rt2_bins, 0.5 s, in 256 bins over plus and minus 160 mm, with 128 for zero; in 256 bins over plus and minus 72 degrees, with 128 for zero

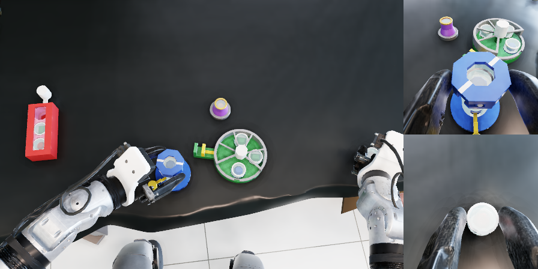R 339 -324 24, 71 -26 -66, -36 -93 -1, 27. L 264 68 82, 59 -68 -44, -75 -66 1, 47. Camera 91 -8 723, 35 3 -94, 9 -100 0

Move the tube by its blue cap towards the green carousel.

0 128 128 128 128 127 128 92 128 128 128 128 128 128 14
